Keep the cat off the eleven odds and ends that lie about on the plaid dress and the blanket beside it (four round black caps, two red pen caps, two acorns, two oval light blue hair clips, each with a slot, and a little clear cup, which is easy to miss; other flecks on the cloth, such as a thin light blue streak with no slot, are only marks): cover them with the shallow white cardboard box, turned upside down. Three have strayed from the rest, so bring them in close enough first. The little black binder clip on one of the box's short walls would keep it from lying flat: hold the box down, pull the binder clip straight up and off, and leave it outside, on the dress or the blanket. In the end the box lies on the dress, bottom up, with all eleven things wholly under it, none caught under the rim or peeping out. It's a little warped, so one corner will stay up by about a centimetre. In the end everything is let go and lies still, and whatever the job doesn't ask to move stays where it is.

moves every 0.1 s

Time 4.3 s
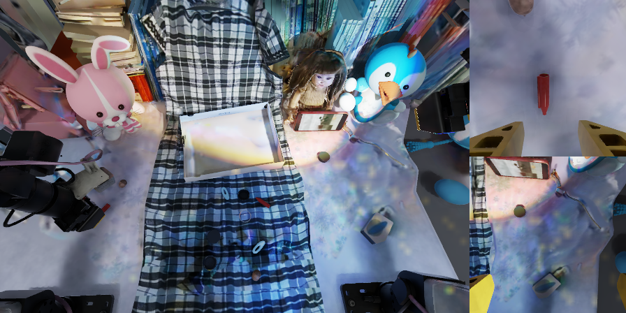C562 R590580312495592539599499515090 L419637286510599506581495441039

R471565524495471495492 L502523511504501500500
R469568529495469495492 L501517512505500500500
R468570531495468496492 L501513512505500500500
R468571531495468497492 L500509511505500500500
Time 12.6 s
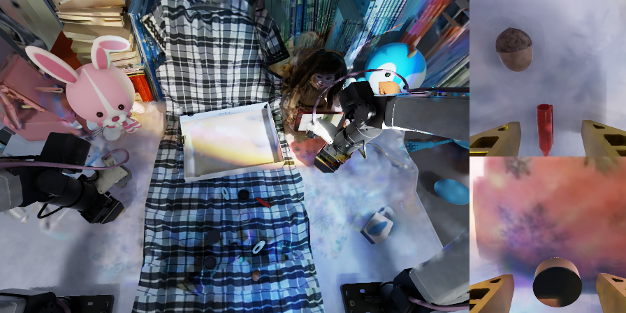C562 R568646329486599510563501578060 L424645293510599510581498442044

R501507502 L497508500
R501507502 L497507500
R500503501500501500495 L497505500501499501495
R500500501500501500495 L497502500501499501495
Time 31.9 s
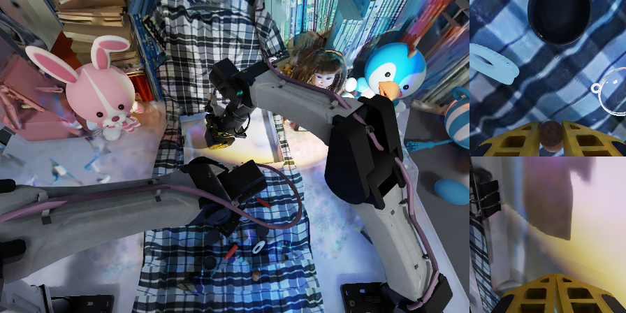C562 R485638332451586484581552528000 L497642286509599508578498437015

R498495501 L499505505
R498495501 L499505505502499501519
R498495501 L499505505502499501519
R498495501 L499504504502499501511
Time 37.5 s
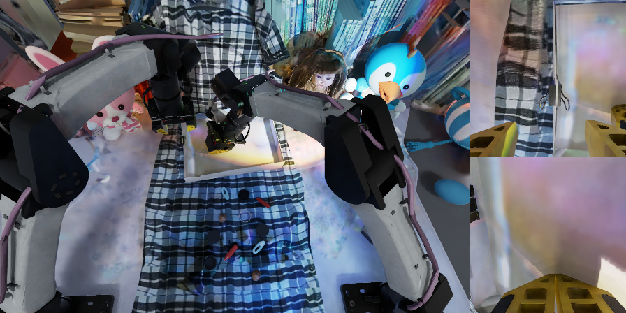C562 R485644332449585486580553529000 L465626339498600498598502519049

R556593467485501467500 L504490496498502496500
R556593466485501467500 L504491497498502496500
R556593466485501467500 L504490497498501496500
R556593466485501467500 L504491497499501496500
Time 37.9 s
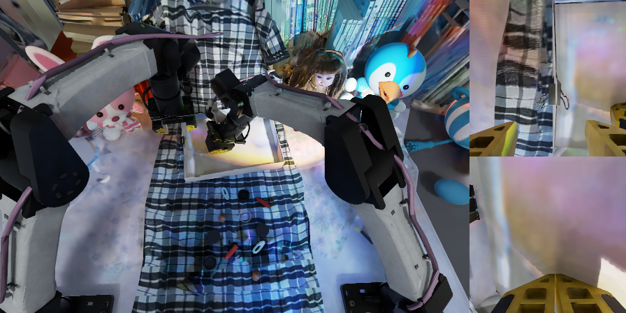C562 R485644332449585486580553529000 L465625339498600498598502518049

R556592466485501467500 L503491497499501497500
R556593467485501467500 L503491497499501497500
R556592467485501467500 L503491497499501497500
R556593466485501467500 L503492497499501497500
R556593466485501467500 L503492497499501497500
R556593466485501467500 L503492497499501497500
R556593466485501467500 L503492497499501497500
R556592466485501467500 L503491497499501497500
R556592467485501467500 L503492497499501497500
R556592467485501467500 L502492498499501497500
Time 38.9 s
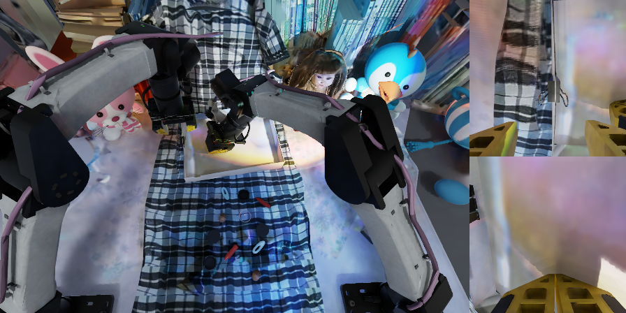C562 R485644332449585486580553529000 L465625338499600497598502518049

R556593466485501467500 L502492499
R556593466485501467500 L502492499
R556593466485501467500 L502493500
R556593466485501467500 L502494499
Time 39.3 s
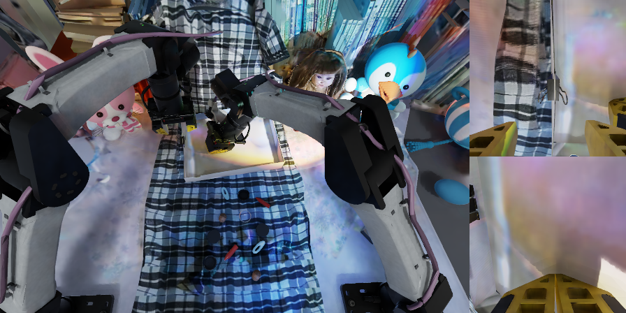C562 R485644332449585486580553529000 L465625338500600497598501518049

R556592467485501467500 L502494500
R556592467485501467500 L502494500
R556593466485501467500 L502494500
R556593466485501467500 L502494500
R556593466485501467500 L501495499
R556593466485501467500 L501496499
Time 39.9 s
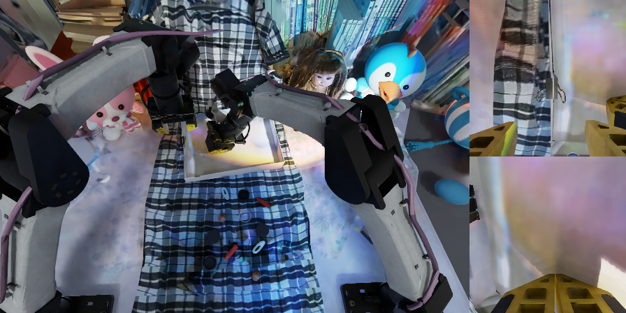C562 R485644332449585486580553529000 L466624338500600497598500518049

R556592466485501467500 L501497499
R556592466485501467500 L501497499
R556592467485501467500 L500503501
R556592467485501467500 L500510502
R556593466485501467500 L501522502
R556593466485501467500 L501533501
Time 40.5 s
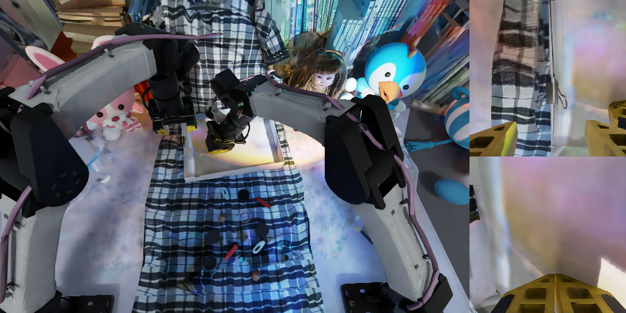C562 R485644332449585486580553529000 L465627338500600496598501518049

R556593466485501467500 L501534501
R556592466485501467500 L503530504
R556592467485501467500 L504523506503501498500
R556592466485501467500 L504520506502501498500
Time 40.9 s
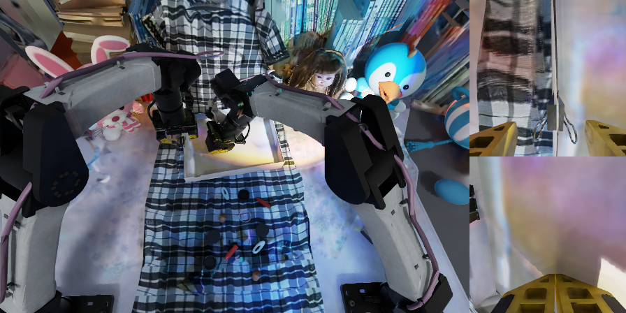C562 R485644332449585486580553529000 L465636338500600496598501518049

R556593466485501467500 L503515504
R556593466485501467500 L502510502
R556592466485501467500 L501507500500500499493
R556592467485501467500 L500505499500500499493
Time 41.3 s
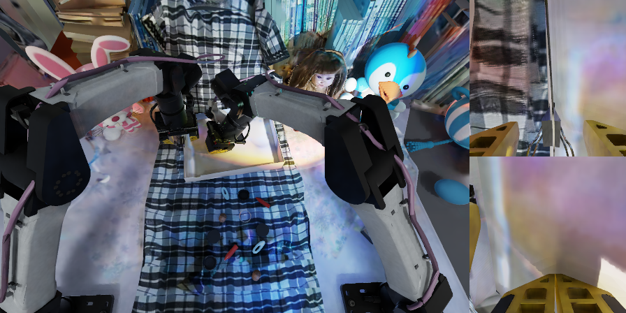C562 R485644332449585486580553529000 L466638339501600497598500518045

R556592466485501467500 L500504499500500499486
R556593466485501467500 L500503499500500499486
R556593466485501467500 L501502499500500499486
R556592466485501467500 L500501499500500499486
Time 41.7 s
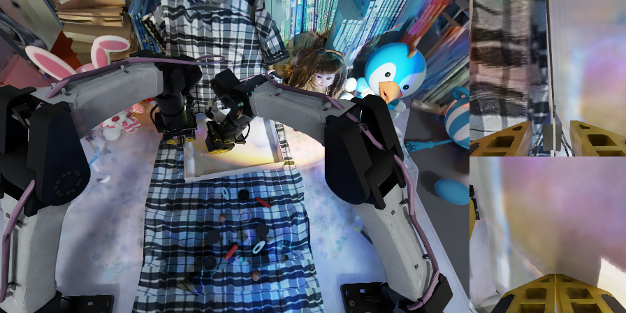C562 R485644332449585486580553529000 L466639339500600497598500518026

R556592466485501467500 L501501499500500499486
R556592467485501467500 L501501499500500499486
R556592467485501467500 L501501499500500499493
R556593466485501467500 L501501499500500499493
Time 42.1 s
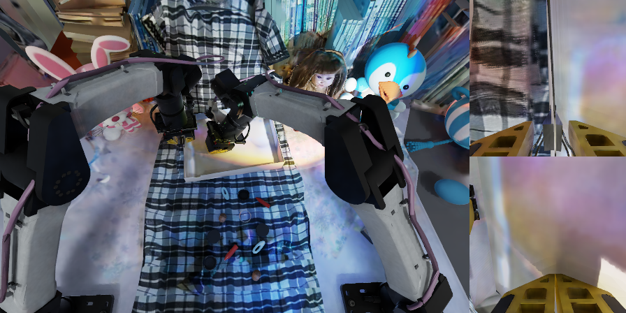C562 R485644332449585486580553529000 L466639339501600497598500518025

R556593466485501467500 L501501499500500499493
R556593466485501467500
R556592466485501467500
R556592466485501467500
R556592466485501467500 L500501498
R556592466485501467500 L500501498
R556592466485501467500 L500501498
R556592467485501467500 L500501498
R556592466485501467500 L501495500501500500490
R556593466485501467500 L502488503502500499490
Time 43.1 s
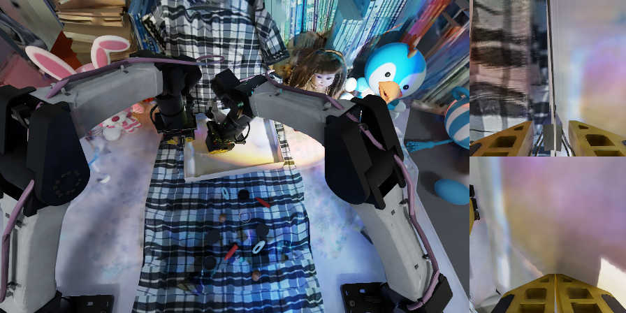C562 R485645332449585486580553529000 L466639339501600497598500518025

R556592466485501467500 L503479507505500498490
R556592467485501467500 L506469511508500496490
R556592467485501467500 L507458513510500495490
R556593466485501467500 L508449516512500494490
R556593466485501467500 L508443517514500493490
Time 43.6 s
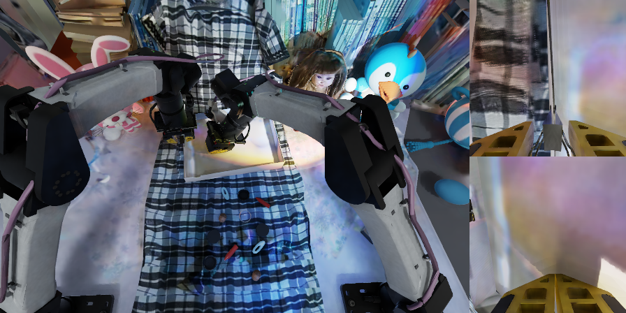C562 R485644332449585486580553529000 L466636339501600498598500518025

R556593466485501467500 L509440518515500493490
R556592467485501467500 L508451514513500494490
R556592466485501467500 L507465510509500495490
R556593466485501467500 L505478505506500497490
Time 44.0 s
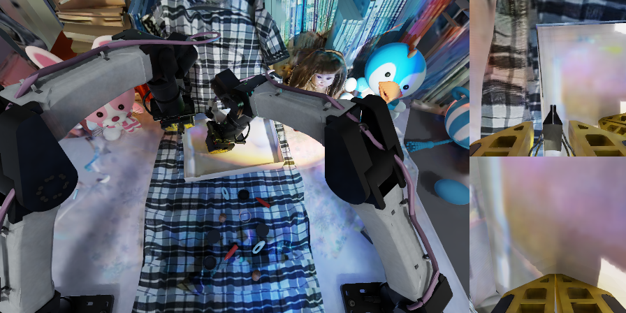C562 R485644332449585486580553529000 L467627343505600507598494518025

R556593466485501467500 L504481504504501497490
R556592466485501467500 L504481504504501498490
R556592466485501467500 L504482503504500498490
R556592466485501467500 L503482504505500498490
R556592467485501467500 L503482503504500498490
R555592466485501467500 L503483503504501498490
R556593466485501467500 L503482502504500498490
R556593466485501467500 L503482503504500498490
R556593467485501467500 L503482502504500498490
R556592466485501467500 L503483502504501498490
R556593466485501467500 L503483502504501498490
R556593466485501467500 L503483502504500498490
R556592466485501467500 L503483502504500498490
R556592467485501467500 L503483502504500498490
R556592466485501467500 L503483502504500498490
R556593466485501467500 L503483502504501498490
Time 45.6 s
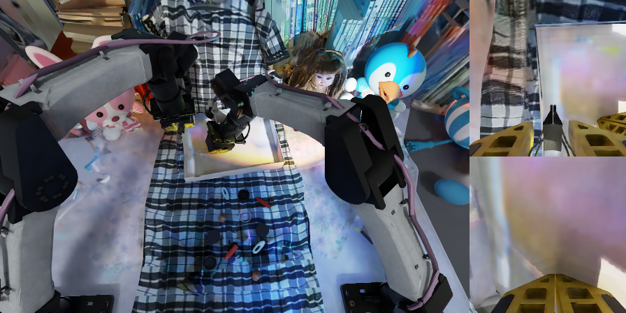C562 R485644332449585486580553529000 L467626343506600507598493518025

R556593466485501467500 L503483502503501498490
R556592466485501467500 L503486502503501499490
R556592466485501467500 L502489502
R556592466485501467500 L502490502
R556592467485501467500 L503490502
R556592466485501467500 L503490502
R552586468486501468500 L502491495502502499490
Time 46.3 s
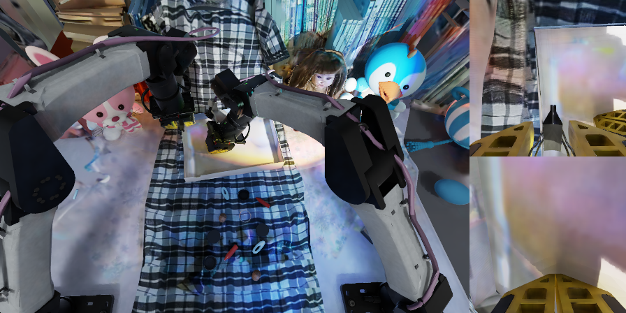C562 R485644332449585486580553529000 L467625343506599508598492517025

R549580470487501470500 L501491488501503499490
R539561478490501476500 L497494467499506501490
R530543485493501482500 L495495453498510502490
R520523491496501488500 L495497438497513502490
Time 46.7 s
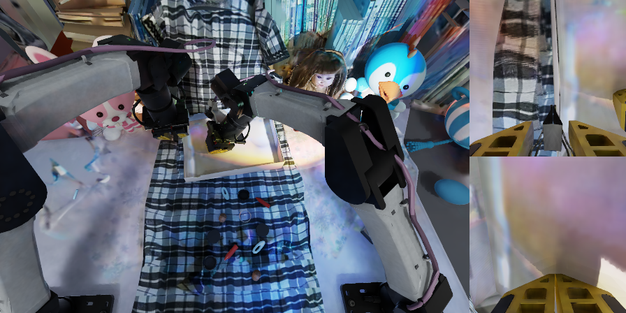C562 R485644332449585486580553529000 L464625331504600504599496513025

R509504498499501494500 L497498432497516502490
R505497500500501496500 L497500430497516502490
R502490502501500498500 L496502430497517502490
R506479501505497500508 L497512443498514501490
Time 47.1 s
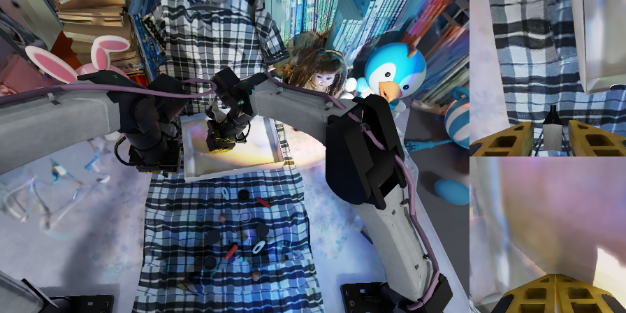C562 R486643332450585486581552528000 L461626306501600498600499498025

R510467500509495501508 L497522455498511501490
R523452495514490502517 L500532475500506500490
R534443493519486502513 L503538488501504500490
R552452489522484502519 L505531498502502499490
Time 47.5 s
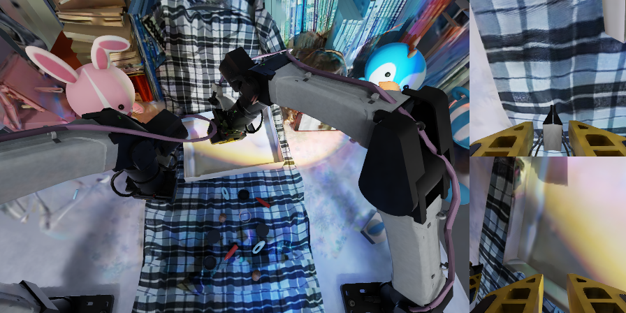C562 R491625330446584493575552542020 L459635295499600495600500491025

R565465486524482502513 L507524503503501498490
R574480483524481502519 L506520504
R573487485525480502513 L504521501
R570487485526478503519 L502520499
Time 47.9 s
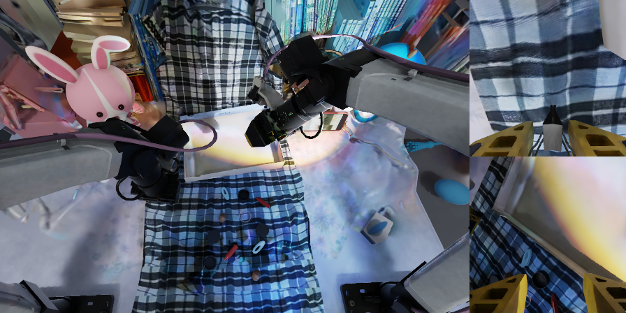C562 R517614324443582504566542562044 L460639297502600499600498491025

R567486483527477504513 L501519498
R566484481526476505518 L501515498498501502490
R566484479526475505512 L501512497498501502490
R566484477524474505519 L500510497497501502490
